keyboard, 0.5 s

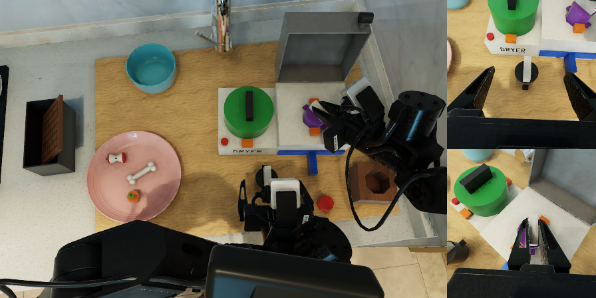R 189 572 258, -54 49 69, 79 0 61, 12. L 87 584 109, -3 52 85, 100 0 3, 92. Camera 702, 0 95 30, 100 0 0

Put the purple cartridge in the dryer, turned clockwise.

R> w1 k1 e8 x12
